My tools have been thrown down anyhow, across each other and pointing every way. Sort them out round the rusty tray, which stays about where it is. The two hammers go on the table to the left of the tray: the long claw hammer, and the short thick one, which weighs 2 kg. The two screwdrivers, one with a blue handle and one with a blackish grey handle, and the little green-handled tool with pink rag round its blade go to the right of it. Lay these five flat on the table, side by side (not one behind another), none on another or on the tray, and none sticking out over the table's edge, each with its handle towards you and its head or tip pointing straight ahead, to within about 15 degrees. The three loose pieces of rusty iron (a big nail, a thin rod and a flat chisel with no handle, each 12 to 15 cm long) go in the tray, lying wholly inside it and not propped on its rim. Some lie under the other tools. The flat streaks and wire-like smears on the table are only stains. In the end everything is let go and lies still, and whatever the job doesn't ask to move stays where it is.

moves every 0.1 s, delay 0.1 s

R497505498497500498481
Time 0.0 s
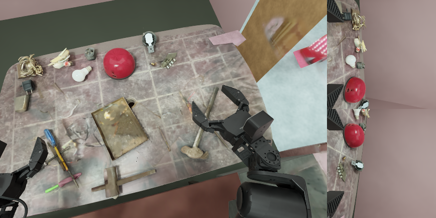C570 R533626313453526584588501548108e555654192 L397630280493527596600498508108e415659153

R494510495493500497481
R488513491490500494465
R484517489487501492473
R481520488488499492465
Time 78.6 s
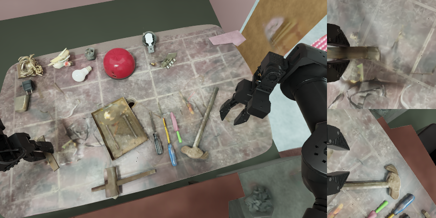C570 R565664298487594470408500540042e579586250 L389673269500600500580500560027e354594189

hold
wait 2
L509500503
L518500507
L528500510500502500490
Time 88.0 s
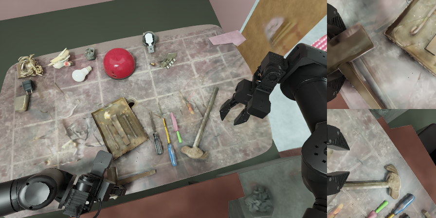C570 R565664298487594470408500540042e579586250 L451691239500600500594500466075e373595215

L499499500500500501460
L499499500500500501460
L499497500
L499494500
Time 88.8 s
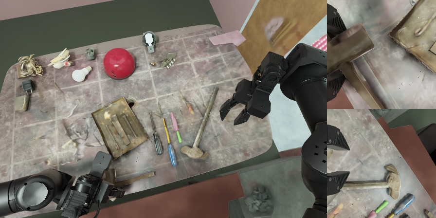C570 R565664298487594470408500540042e579586250 L449689237498600498594501466074e372593215

L505471508
L504470508
L504472507
L504474506
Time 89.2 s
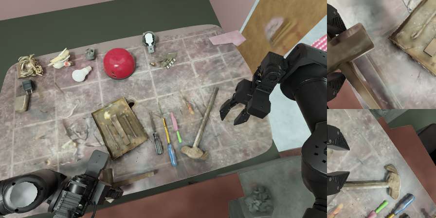C570 R565664298487594470408500540042e579586250 L449680237498600498594501466074e371589215

L503477506
L503480506
L503486507
L503490506
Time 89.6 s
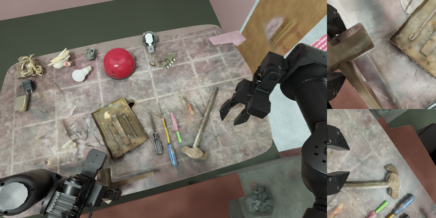C570 R565664298487594470408500540042e579586250 L450674238498600498594501466074e371586214

L503492505
L503493505
L503493505
L503493505
L502494504
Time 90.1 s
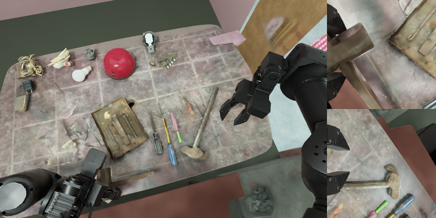C570 R565664298487594470408500540042e579586250 L450673238499600499594501466074e371585214

L501497502
hold
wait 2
L498500502500502499490
L494500503500503499490
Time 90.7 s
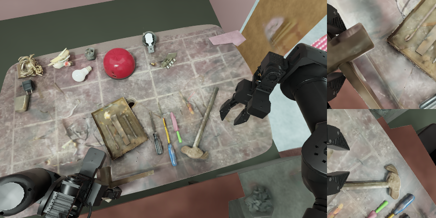C570 R565664298487594470408500540042e579586250 L450672239500600500594500465074e370585214

L488500508500505500490
L484500510500507501490
L480499513501509501490
L476499515501512500490
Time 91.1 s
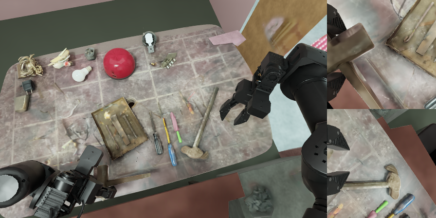C570 R565664298487594470408500540042e579586250 L445672241500600499590500455074e370584213

L471499517500514500490
L468500519500515500490
L480499513500508500490
L482499511500508500490
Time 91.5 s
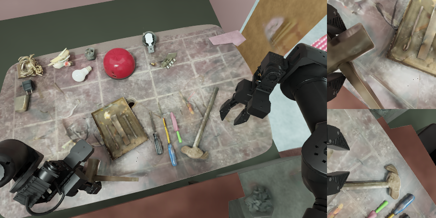C570 R565664298487594470408500540042e579586250 L434672247499600500578501438074e368584212

L477501511499515499490
L479501512500510500490
L481499513500509499490e498505497
L478499512499515499490e494495494
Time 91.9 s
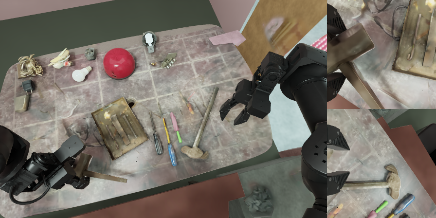C570 R565664298487594470408500540042e579586250 L424672252499600500567501426074e368587211

L478499510500512500490
L475497513500514500490
L473497515500517500490e490466486
L477499510500514501490e493466489
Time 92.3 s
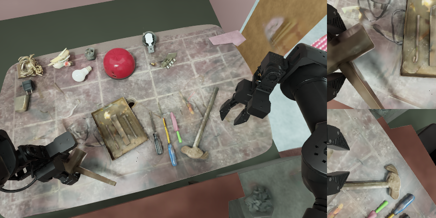C570 R565664298487594470408500540042e579586250 L416672257501600500553499415074e365584208

L468500510500514502490e493472487
L466502513500516501490
L472501510501510502490
L472501511500510501490
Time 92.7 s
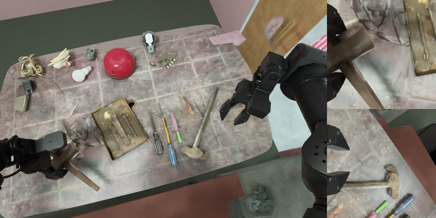C570 R565664298487594470408500540042e579586250 L406672262500600500533500406074e362574203

L471501515500516500490
L472500514501510502490
L471500513501509502490
L471500514500516500490
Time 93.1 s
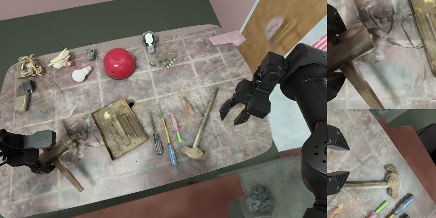C570 R565664298487594470408500540042e579586250 L396672266500600500515500401074e361572201

L472500513500510501490
L469500514501509501490
L470500515500515500490
L474501512500509501490
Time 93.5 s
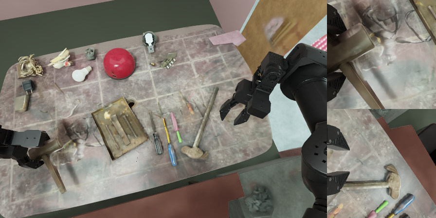C570 R565664298487594470408500540042e579586250 L387672272501600500494500400074e360573200

L475509510500507502490
L478514510500512500490e503515508
L479522508500508501490e503519508
L487524504
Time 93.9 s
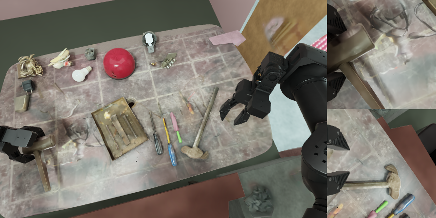C570 R565664298487594470408500540042e579586250 L377676276500600500480500402073e361576202

L499517502
L500513502
L498512503
L498513501
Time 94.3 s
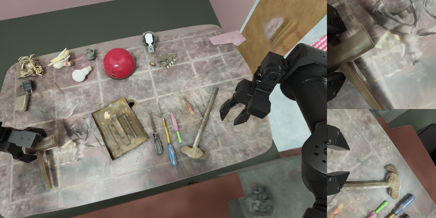C570 R565664298487594470408500540042e579586250 L376683276500600500479500402073e362581204

L499509500
L498507501
L498507501
L498508501
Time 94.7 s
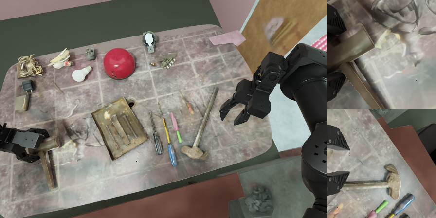C570 R565664298487594470408500540042e579586250 L376686276500600500479500402073e362582205

L498505500
L498505500
L497507501
L497506500
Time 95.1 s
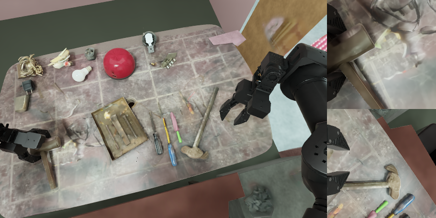C570 R565664298487594470408500540042e579586250 L376689277500600500479500402073e363583205

L497503500500501501524
L498501500500501501524
L498501500500500500522
L496507495498500501511
